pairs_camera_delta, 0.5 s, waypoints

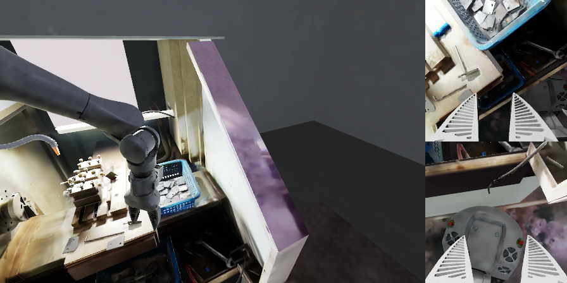R 93 665 555, -5 75 66, 96 -14 23, 119. L -238 289 607, -17 85 50, 96 25 -10, 68. Base. Camera 646, -1 -87 -50

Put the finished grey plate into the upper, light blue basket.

R: position x=+0 y=+0 z=+0 rotation rx=+0.1 ry=+0.0 rz=+0.2 | L: position x=-112 y=+56 z=+1 rotation rx=+1.5 ry=-20.7 rz=-23.6 grip=-1 | base forward=+0 left=+0 turn_left=+0.0
